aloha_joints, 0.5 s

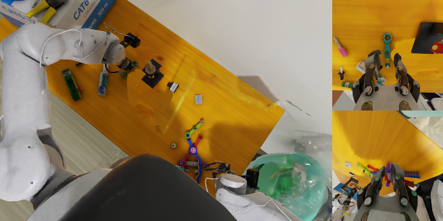R joints 20 -55 -56 -122 126 7 -44, 311 -156 88, 28 8 -96, -82 -50 -28, 16. L joints -10 -41 61 -72 -38 3 -23, 434 459 46, 22 1 -98, 5 -100 0, 34. Camera 182 20 1039, 19 16 -97, 63 -78 0
[-0.173, -0.719, 1.057, -1.258, -0.658, 0.058, -0.393, 0.28, 0.343, -0.961, -0.971, -2.131, 2.197, 0.129, -0.762, 0.13]

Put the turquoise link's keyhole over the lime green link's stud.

[-0.108, -0.755, 1.038, -1.183, -0.681, 0.021, -0.395, 0.23, 0.343, -0.961, -0.971, -2.131, 2.197, 0.129, -0.762, 0.13]
